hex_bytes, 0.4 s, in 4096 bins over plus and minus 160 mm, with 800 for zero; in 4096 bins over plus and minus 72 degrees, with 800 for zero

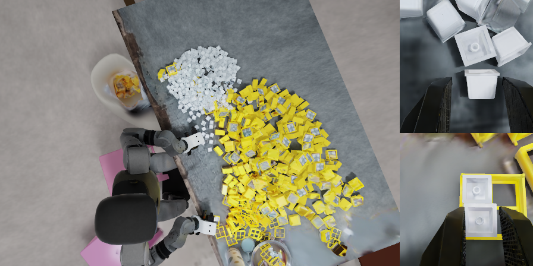R 49 1031 -284, 68 73 -7, -10 -1 -99, 18. L -16 1045 57, 49 85 20, 39 0 -92, 28. Camera 1062, 0 100 9, 100 0 0

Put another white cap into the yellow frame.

7DB7EC82E800800800DAD8008018028057F880DE53
